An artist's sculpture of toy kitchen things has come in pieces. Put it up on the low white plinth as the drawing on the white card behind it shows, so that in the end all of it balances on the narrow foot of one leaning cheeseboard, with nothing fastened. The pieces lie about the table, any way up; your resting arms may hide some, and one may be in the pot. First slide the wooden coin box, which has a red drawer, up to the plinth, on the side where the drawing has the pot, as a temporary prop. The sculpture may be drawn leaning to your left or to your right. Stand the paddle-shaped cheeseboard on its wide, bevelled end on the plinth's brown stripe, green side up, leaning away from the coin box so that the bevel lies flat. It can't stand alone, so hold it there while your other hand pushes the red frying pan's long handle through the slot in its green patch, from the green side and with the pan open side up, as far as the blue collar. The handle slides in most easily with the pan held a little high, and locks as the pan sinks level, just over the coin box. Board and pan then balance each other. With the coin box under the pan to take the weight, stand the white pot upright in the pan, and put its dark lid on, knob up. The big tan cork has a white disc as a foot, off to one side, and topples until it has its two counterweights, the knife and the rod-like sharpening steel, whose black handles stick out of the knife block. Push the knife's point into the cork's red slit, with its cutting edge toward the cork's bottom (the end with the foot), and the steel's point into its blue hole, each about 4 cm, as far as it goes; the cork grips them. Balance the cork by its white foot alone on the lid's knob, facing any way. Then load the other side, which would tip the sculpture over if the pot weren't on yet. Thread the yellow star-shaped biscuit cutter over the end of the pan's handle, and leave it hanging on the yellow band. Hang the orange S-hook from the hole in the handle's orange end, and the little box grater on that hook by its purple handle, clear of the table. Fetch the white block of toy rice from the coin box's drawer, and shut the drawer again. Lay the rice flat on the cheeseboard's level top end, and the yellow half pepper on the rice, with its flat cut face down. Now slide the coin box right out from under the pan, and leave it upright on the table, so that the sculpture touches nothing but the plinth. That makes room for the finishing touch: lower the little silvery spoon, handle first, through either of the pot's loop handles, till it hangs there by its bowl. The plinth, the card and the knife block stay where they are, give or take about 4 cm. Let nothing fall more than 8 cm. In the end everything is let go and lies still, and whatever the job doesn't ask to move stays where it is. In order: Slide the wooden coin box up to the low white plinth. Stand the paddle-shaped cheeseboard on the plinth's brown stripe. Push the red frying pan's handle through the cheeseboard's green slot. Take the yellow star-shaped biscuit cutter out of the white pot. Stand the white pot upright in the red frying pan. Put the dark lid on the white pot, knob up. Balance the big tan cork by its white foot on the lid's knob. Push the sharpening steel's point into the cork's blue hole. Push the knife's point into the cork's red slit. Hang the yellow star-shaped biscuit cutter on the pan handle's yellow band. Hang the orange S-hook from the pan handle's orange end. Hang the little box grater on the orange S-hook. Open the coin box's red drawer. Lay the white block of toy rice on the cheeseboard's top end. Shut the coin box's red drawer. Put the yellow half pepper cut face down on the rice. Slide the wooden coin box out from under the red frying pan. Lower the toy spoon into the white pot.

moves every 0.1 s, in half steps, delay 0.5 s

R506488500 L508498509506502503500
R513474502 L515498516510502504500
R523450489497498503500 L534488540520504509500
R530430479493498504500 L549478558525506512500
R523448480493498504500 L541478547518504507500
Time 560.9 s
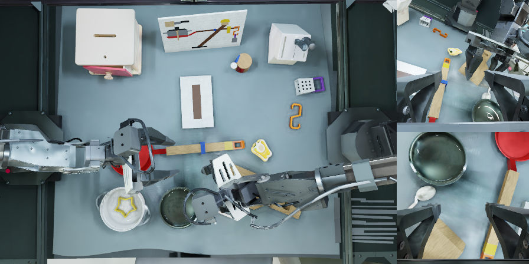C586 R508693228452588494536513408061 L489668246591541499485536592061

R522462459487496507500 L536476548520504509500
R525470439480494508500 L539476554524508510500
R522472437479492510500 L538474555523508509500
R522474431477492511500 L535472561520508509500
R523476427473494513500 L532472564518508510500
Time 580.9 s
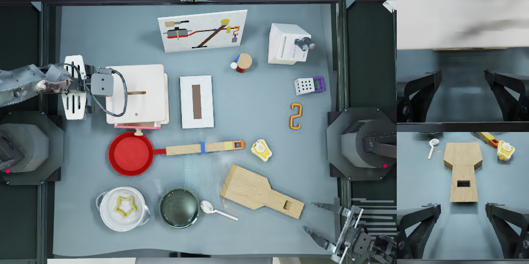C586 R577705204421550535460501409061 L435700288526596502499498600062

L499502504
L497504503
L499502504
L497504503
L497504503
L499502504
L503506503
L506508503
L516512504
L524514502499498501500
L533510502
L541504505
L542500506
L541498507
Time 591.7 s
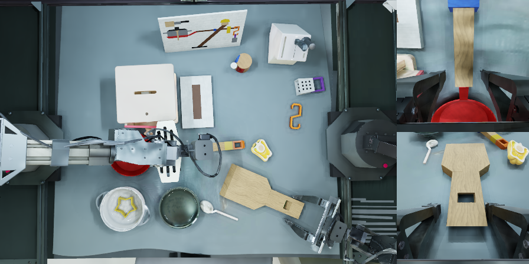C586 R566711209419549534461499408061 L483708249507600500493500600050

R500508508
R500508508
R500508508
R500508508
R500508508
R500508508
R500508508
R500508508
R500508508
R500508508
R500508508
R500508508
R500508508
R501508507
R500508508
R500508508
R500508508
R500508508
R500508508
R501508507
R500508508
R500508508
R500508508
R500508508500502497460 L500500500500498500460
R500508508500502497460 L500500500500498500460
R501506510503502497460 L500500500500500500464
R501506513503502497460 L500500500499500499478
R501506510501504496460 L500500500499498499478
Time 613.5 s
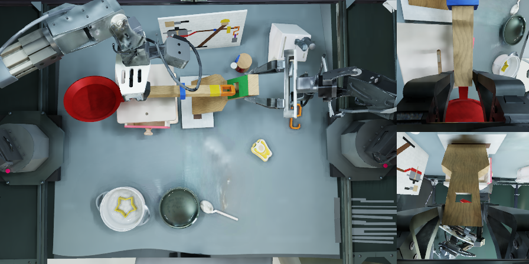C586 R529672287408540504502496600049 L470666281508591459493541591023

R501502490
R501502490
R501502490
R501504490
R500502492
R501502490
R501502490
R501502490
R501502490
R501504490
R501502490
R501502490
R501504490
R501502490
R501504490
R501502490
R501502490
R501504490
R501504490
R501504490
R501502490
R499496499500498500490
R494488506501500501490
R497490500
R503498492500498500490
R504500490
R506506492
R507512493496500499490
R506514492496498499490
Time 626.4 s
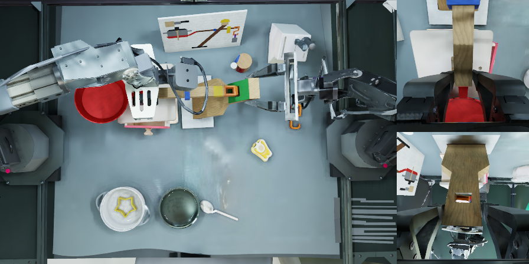C586 R529672285408540501500497600049 L473673282504600496496505600023

R500506497 L510498499
R500504497 L507498501
R500504497 L506496506
R500506497 L504496504
R500504497 L504496504
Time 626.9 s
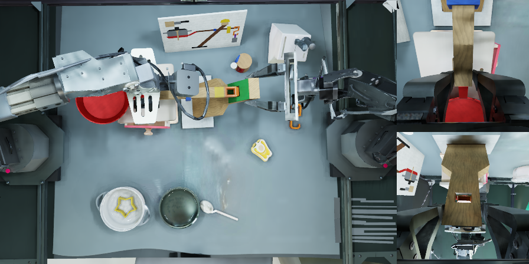C586 R529672285408540501500497600049 L474673282504600500496500600023

R501504499 L503498503
R500504497 L503498503
R500506497 L504496504
R501506496 L504498504
R500504497 L501498504
R501504499 L501498504
R500506497 L501498504
R500504497 L501498504
R500504497 L504496504
R500506497 L501498504
R501504499 L503498503
R501506499 L503498503
R500506497 L504498499
R500506497 L506500494
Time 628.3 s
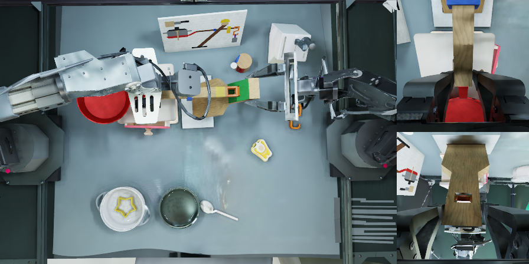C586 R529672285408540501500497600049 L474673282504600500496500600023

R500506497 L510500493500500500490
R500504497 L514498492
R501506499 L517498494
R500506497 L520498494500500503490
R501506499 L520498494
R500504497 L520500494
R500504497 L517500494
R500506497 L517500494
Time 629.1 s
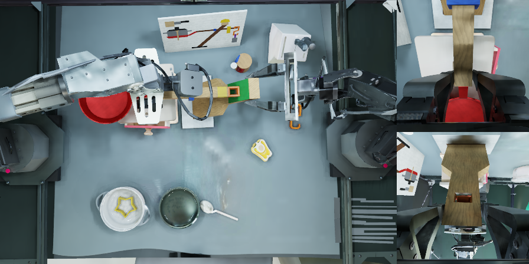C586 R529672285408540501500497600048 L476673282504600501496499600023

R501506499 L518498496
R500506497 L513498496
R500504497 L509498494
R500504497 L506498497
R500506497 L501500496
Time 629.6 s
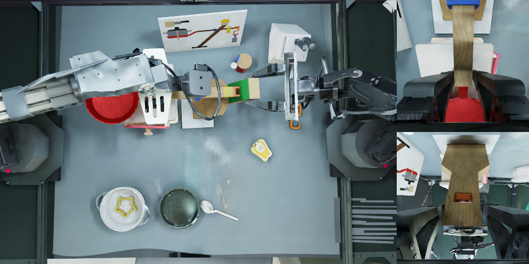C586 R529672285408540501500497600048 L480673282503600501496499600023

R500506497 L499500499
R500504497
R500504497
R500506497
R500504497
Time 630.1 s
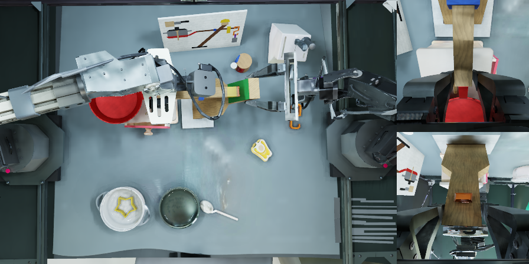C586 R529672285408540501500497600048 L481673282503600501496499600023

R500504497
R500506497
R500506497
R500504497
R501504499
R500506497
R500504497
R500504497
R500506497
R501506499 L509498497
R501506499 L518496496
R500504497 L531498495
R500506497 L542502498500500497490
R500506497 L547504499
R500506497 L548504500
R501506499 L548502500
R501506499 L545504500
R500504497 L545504500
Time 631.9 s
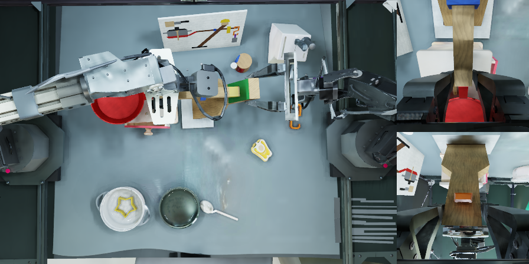C586 R529672285408540501499497600048 L483673282502600501495499600023

R500504497 L547502502
R500504497 L542502500
R501506499 L537502500
R500506497 L534500500499500496490
R500504497 L530500499
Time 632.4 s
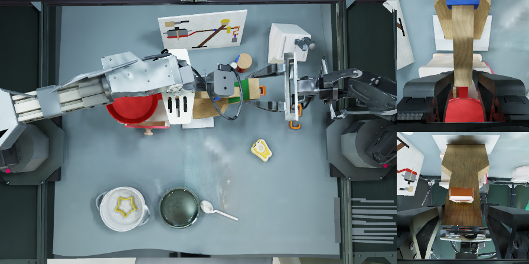C586 R529672285408540501499497600048 L493674282503600501495499600023

R501506499 L520502503499498493490
R501504499 L513504507500498489490
R500506497 L510508507500498486490
R500506497 L506506506500498486490
R500506497 L503498506500500489490
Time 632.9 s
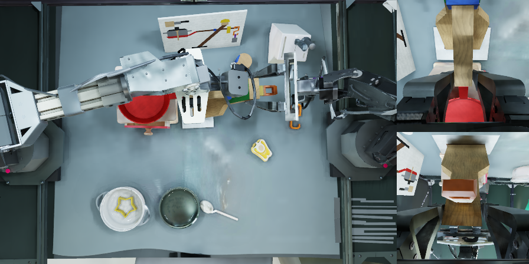C586 R529672285408540501499497600048 L498674282503600501495499600023

R500504497 L501498507500500494490
R501506499 L503502506
R501506499 L503504503
R500504497 L503506503
R500504497 L504504504
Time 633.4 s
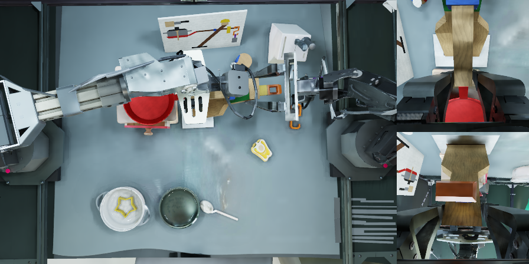C586 R529672285408540500499497600048 L500677282510599501495500600023

L504502504
R501504499 L503502506
R501506499 L503502506
L503502503
R501506499 L504502504
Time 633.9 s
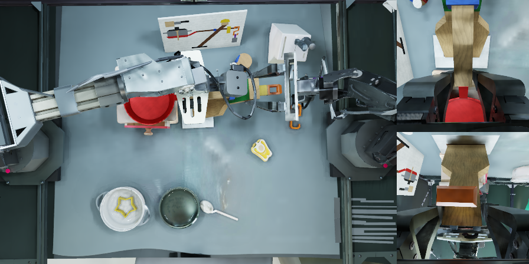C586 R529672285408540500499497600048 L500677282511599501495500600023

R501504499 L504502504
R500504500 L503502506
R500504500 L504502504
R500506497 L504502504
L503502506
R501504499 L503502506
R501506499 L504502504
L503502503
R500506500 L503502506
L503502503
L503502503500500500520
R501506499 L503502503500500500520
R501504499 L504502504500500500516
R501504499 L504502504
R501506499 L504502504
L503502503
L504502504
L503502503
L503502503
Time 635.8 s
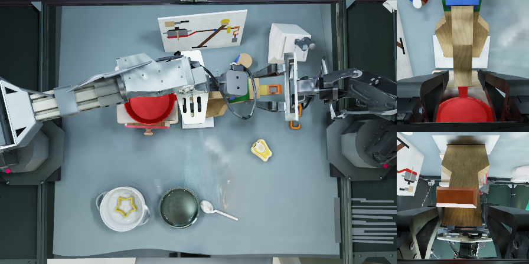C586 R529672285408540501499497600048 L500677282511599501495500600041

L503502503
L503504503
L503502503
L503504503
L504502504
L503502506
L504502504
L503502503
L504502504
L503502503
L503502503
R500502500500500500514 L503502503
R499500499500500500513 L503502506
R500500500500500500511 L503502503
L503500503
R500496500 L503500506
R500494500 L503502503
R500496500 L503502503
R500496500 L501502504
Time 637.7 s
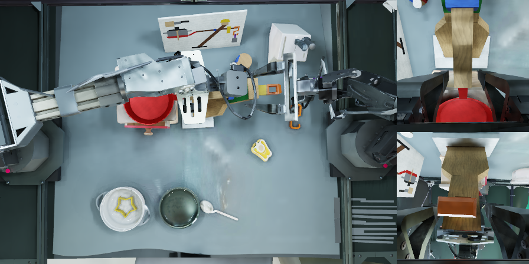C586 R529674285409541500499496600060 L500677282511599501495500600041

R500496500
R500496500 L503502503
R500496500
R501496501
hold
R500496500
hold
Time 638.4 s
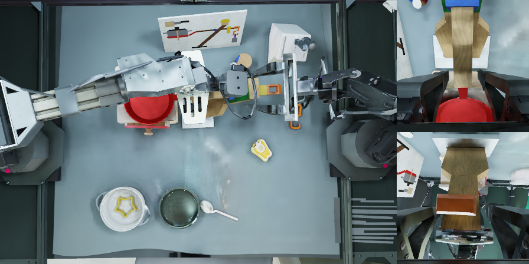C586 R529673285409541500499496600060 L500677282511599501495500600041

hold
hold
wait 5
R507496501 L494490500
R513492502 L492482497
R527486502 L493462499
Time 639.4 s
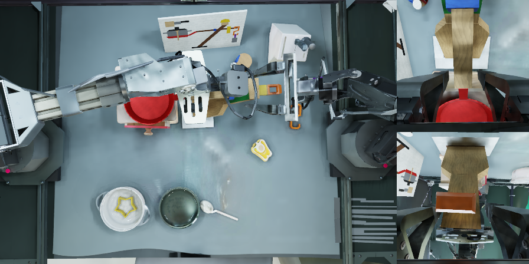C586 R529673285409541500499497600060 L500678282511599501495500600041

R541482505 L496444499
R549478507 L494438486499496496507
R552478505 L488440470499492496507
R540472512496504501500 L481458446497488497500
R527464519490504504500 L477474422496486499500
R515464521490504504500 L474488416494488500500
R507450533486506506500 L468498419496486501500
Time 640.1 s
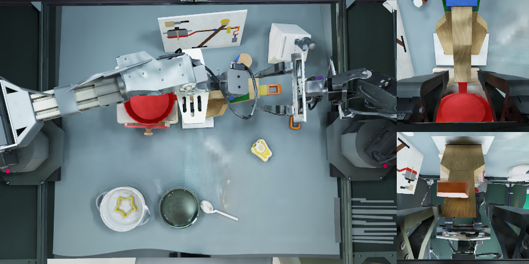C586 R535669284408540500499498600060 L499673282509600500494500600044

R498438541483508506500 L461502423496484501500
R497432548479508507500 L457506419496482501500
R498450535487506504500 L469502443496490501500
R497456528486506503500 L465506445496490501500
R491452525482508501500 L457508442497486503500
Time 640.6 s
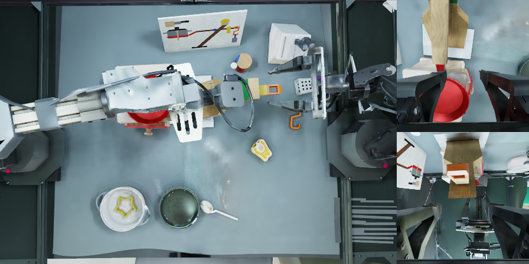C586 R541661287407537499502509600060 L494668268509600498482503598047

R490446527477508503500 L448510430496482504500
R491460523486506503500 L464508446497490503500
R483472503486504503500 L459510450497490503500
R473476487480506503500 L448514450497484503500
R462476473476504501500 L438516437496482504500
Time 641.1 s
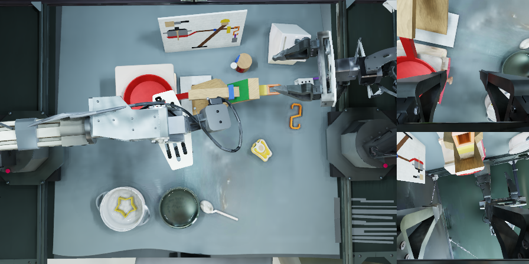C586 R540652291406535497506523597060 L488669256508600497471506596047

R470478481486502503500 L457512453497490503500
R469484474484502501500 L457518453497490506500
R466486466477504503500 L452526449497484506500
R458488449475504503500 L445532439496480507500
R462490445473504501500 L447538432497480508500
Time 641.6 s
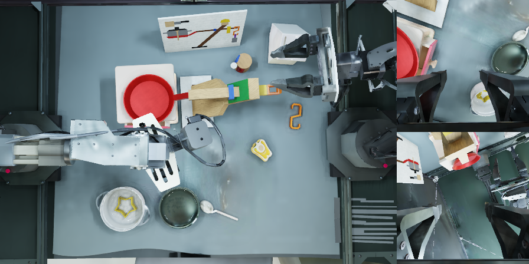C586 R536647289406534495509540591060 L478671244507600495460508591047

R468498442472504500500 L451544433499476510500
R472500443470504498500 L454546433499476510500
R482500465480504500500 L465532456500486506500
R486500463482502498500 L462536459500484506500
R488502459476504498500 L458542454500478508500
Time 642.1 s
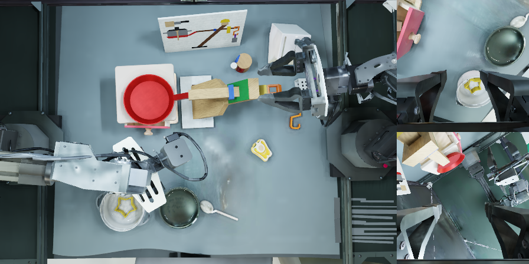C586 R529644279406531491510555583060 L470675233505600493448509585047

R483504443472502497500 L451548442499476510500
R489502460480502497500 L462536459500484508500
R492504458479502496500 L458538460501484507500
R492504452473504496500 L449548460503478511500
R492504443472504494500 L445550456503478511500
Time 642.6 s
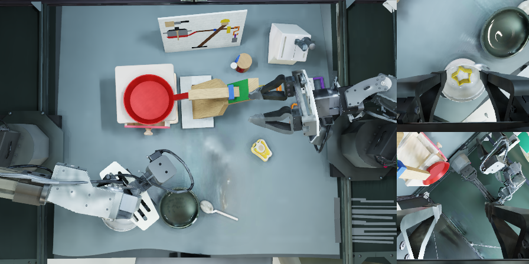C586 R525644269406530487512568572060 L463683221502600492433507574047

R496506439469502494500 L452544466503484511500
R500504443470504493500 L461536477503488509500
R502508448472504491500 L468532487504490507500
R500506466483502494500 L475524491504494507500
R502506476486502494500 L480520500503498506500
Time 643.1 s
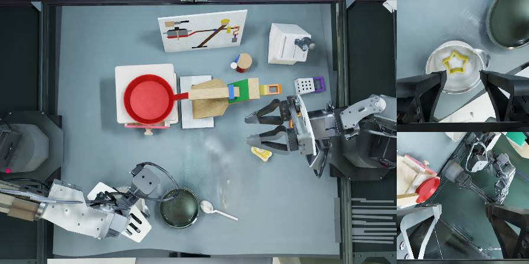C586 R524645257406530481514580558060 L455689211500600491422505562047

R503506480484504496500 L484516504503500506500
R503508475486502494500 L486514506503500506500
R502504479487502496500 L486514506503500506500
R500506486490502496500 L487514507504500504500
R502504487492502497500 L486514506504500504500
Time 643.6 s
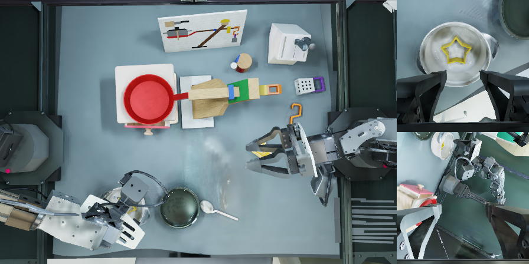C586 R525646246408530477519589542060 L452692206498600491418504557047

R502504487490504496500 L489514506
R500504486490504496500 L487514504
R500504489493502496500 L486514506504500504500
R497504494 L487514504
R497504500 L486514506503500506500
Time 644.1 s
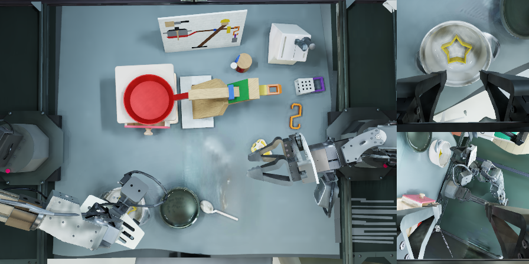C586 R526646241408530475521591535060 L452692207498600491418504557047

R497502503 L486514506503500506500
L487514504
R497502503 L486514506504500504500
R497502503 L487514507504500504500
R496500501 L486514506504500504500
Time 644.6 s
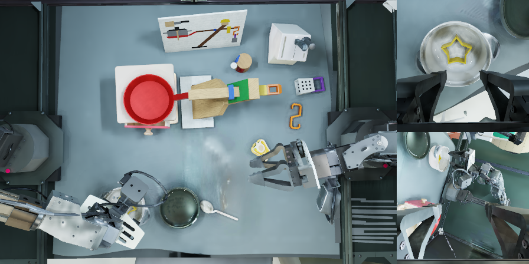C586 R526647239408531474522592531060 L452692207498600491418504557047

R496502501 L486514506503500506500
R497502503 L486514506503500506500
L487514504
R496502501 L487514504
R496502501 L487514507504500504500
R496500501 L487514507504500504500
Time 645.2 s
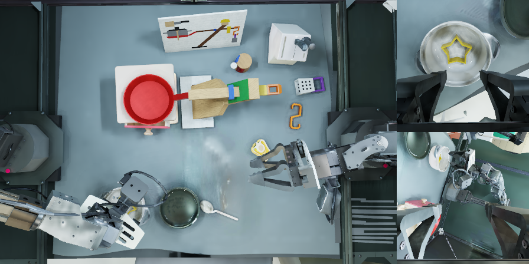C586 R526647239409531474523593530060 L452692206498600491418504557047

R497502503 L487514507504500504500
R496500501 L487514504
R496502501 L486514506503500506500
R507508473484502493500 L486514506503500506500
R517512446470502487500 L486514506503500506500
R516510451476500490500 L489514506
R520512449477502489500 L486514506504500504500
R527516448470506484500 L487514504
R524514454476502487500 L487514507504500504500
R527514454476502484500 L486514506504500504500
R534518455472506480500 L487514504
R529516461478504483500 L487514504
R537520458475504480500 L486514506503500506500
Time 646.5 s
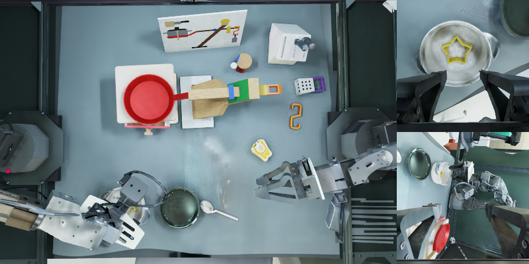C586 R532649226411533468531595510060 L452692206498600491418504557047

R541524459472506477500 L486514506503502506500
R536520462479504481500 L487514504
R540520464479504481500 L487514504
R548526466475506477500 L489514506
R540520469480504483500 L489514506
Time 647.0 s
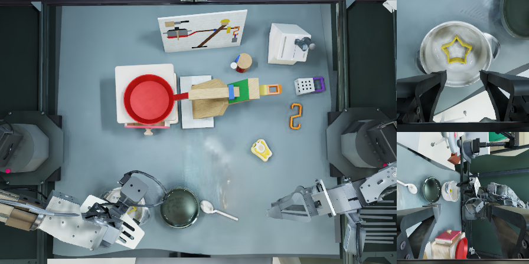C586 R539652217414536463542590491060 L452692206498600491418504557047

R545522469480504480500 L487514507
R553526474479506476500 L487514507
R545522475483504480500 L489512506
R547524479485506476500 L487514504
R551530483482508470500 L487514504
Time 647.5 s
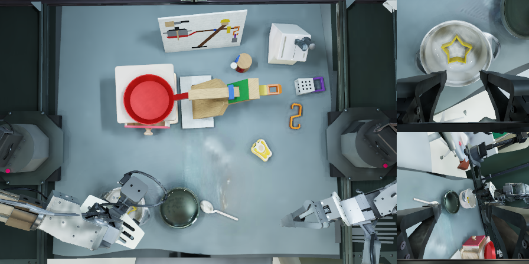C586 R549656209419541458554581475060 L451693206498600491418503557047

R554536483482506465500 L489512506
R548536486483506463500 L490510504
R543532489485506462500 L490510504
R541526488485504462500 L490510504
R543520483482504462500 L490510504
